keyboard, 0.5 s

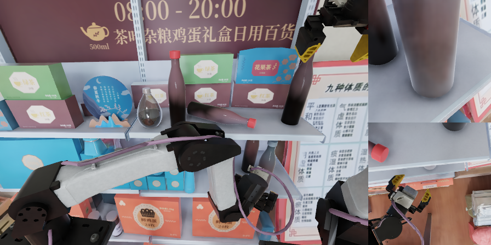R 317 53 391, 7 89 45, 99 0 -14, 94. L 260 520 450, 59 36 72, 77 3 -64, 94. Camera 311, -1 47 88, 100 3 0

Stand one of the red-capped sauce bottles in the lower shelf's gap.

L> a50 r73 s19 k3 q18 j2
